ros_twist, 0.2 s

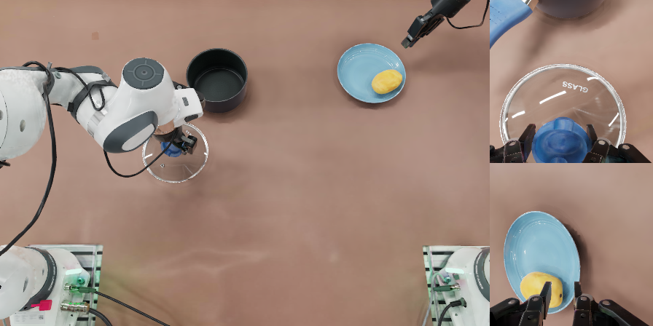R 629 -423 93, -28 44 -86, 48 -71 -52, 27. L 319 223 101, 1 2 -100, -41 -91 -2, 60. Camera -47 34 1049, 32 1 -95, 0 -100 -1

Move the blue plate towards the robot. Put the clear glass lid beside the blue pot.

right_twist: {linear: {x: -0.007, y: 0.016, z: -0.058}, angular: {x: 0.00, y: -0.02, z: 0.01}}
right_gripper: {position: 0.026}
left_twist: {linear: {x: 0.000, y: -0.006, z: -0.071}, angular: {x: 0.00, y: 0.00, z: 0.00}}
left_gripper: {position: 0.020}
